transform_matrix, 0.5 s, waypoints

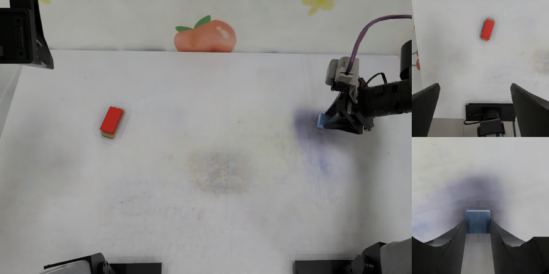R 320 -228 43, 19 66 -72, 95 -30 -2, 28. L 276 277 326, 50 1 -86, -1 -100 -1, 87. Camera 59 48 614, 36 -1 -93, -1 -100 1
right matrix: 0.230 0.955 0.189 0.320 0.688 -0.297 0.663 -0.228 0.689 -0.022 -0.725 0.043; gripper: 0.028
left matrix: 0.864 -0.006 0.504 0.276 -0.010 -1.000 0.005 0.277 0.504 -0.009 -0.864 0.326; gripper: 0.087

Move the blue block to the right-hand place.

right matrix: 0.220 0.955 0.199 0.319 0.664 -0.296 0.686 -0.225 0.714 -0.019 -0.700 0.032; gripper: 0.000
